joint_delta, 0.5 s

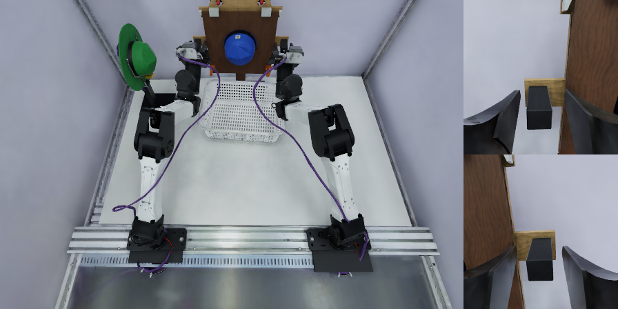R joints 18 140 99 75 18 -8, 647 -150 264, 85 -5 52, -3 -100 -5, 53. L joints -14 140 100 69 -7 3, 664 173 271, 87 -7 50, -10 -100 2, 52. Camera -117 18 842, 47 4 -88, 0 -100 -4

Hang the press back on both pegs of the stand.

R500496495490503482503 L500499496490497512503
